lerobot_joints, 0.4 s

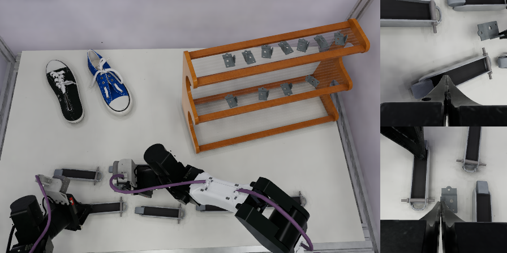R joints 52 115 66 17 -35 -21, 243 145 63, -3 90 -44, 100 3 0, 2. L joints 13 43 9 -13 37 1, 202 249 34, 68 -46 -57, -23 -87 43, 0. Camera 7 2 1003, 41 -5 -91, -4 -100 4
{"right_j1.pos": 51.6, "right_j2.pos": 114.9, "right_j3.pos": 65.5, "right_j4.pos": 16.9, "right_j5.pos": -35.1, "right_j6.pos": -20.7, "right_grip.pos": 2, "left_j1.pos": 13.3, "left_j2.pos": 42.8, "left_j3.pos": 9.3, "left_j4.pos": -12.6, "left_j5.pos": 37.0, "left_j6.pos": 1.2, "left_grip.pos": 0}

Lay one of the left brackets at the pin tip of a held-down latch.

{"right_j1.pos": 50.8, "right_j2.pos": 117.5, "right_j3.pos": 64.9, "right_j4.pos": 20.5, "right_j5.pos": -35.8, "right_j6.pos": -21.0, "right_grip.pos": 0, "left_j1.pos": 13.1, "left_j2.pos": 43.0, "left_j3.pos": 8.8, "left_j4.pos": -13.8, "left_j5.pos": 35.9, "left_j6.pos": 1.4, "left_grip.pos": 0}
